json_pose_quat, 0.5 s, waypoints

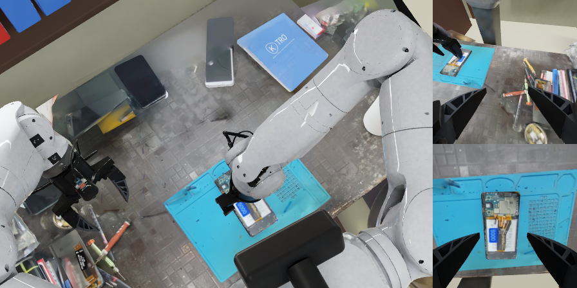R 226 -73 46, 0 0 -100, 10 -99 0, 89. L 317 214 145, -60 -21 -77, -34 94 1, 89. Camera 49 102 1249, 26 -13 -96, -46 -89 0
{"right": {"position": [0.226, -0.073, 0.046], "rotation": [0.002, 0.999, 0.051, -0.002], "gripper": 0.089}, "left": {"position": [0.317, 0.214, 0.145], "rotation": [0.333, 0.165, -0.927, 0.056], "gripper": 0.089}}

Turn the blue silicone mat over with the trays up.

{"right": {"position": [0.284, -0.161, 0.099], "rotation": [0.000, 0.999, 0.052, 0.000], "gripper": 0.090}, "left": {"rotation": [0.333, 0.165, -0.927, 0.055], "gripper": 0.090}}
